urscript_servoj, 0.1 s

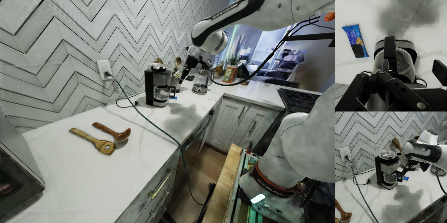R joints 0 -7 -21 -118 18 128 -54, 575 -167 202, 34 15 -93, -40 92 0, 70. Camera 197 456 409, 51 -67 -53, -77 -63 6
servoj([0.0078, -0.1173, -0.3721, -2.0623, 0.3094, 2.2388, -0.9451])
rq_move(53)

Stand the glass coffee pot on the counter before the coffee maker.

servoj([0.0079, -0.0376, -0.3978, -1.9891, 0.4042, 2.2234, -1.0758])
